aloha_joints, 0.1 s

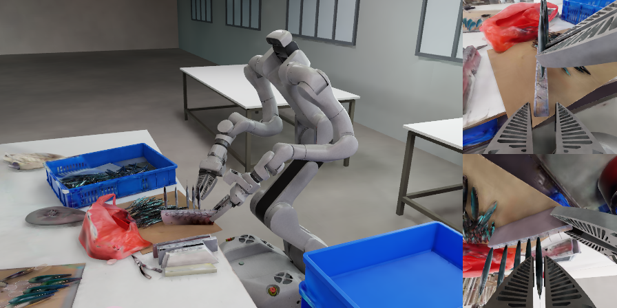R joints -68 12 -35 -124 137 59 -33, 456 142 128, 60 50 -62, -64 77 0, 19. L joints 87 19 -1 -136 -3 51 -18, 411 173 43, 65 -29 -70, -41 -91 0, 47. Base. Camera 1011 1639 895, -40 -85 -34, -91 42 0
[1.515, 0.332, -0.015, -2.374, -0.054, 0.888, -0.308, 0.39, -1.185, 0.214, -0.607, -2.162, 2.386, 1.037, -0.568, 0.16, 0.000, 0.000, 0.000]

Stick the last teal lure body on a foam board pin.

[1.515, 0.332, -0.015, -2.374, -0.054, 0.888, -0.308, 0.42, -1.186, 0.212, -0.607, -2.162, 2.386, 1.036, -0.568, 0.21, 0.000, 0.000, 0.000]
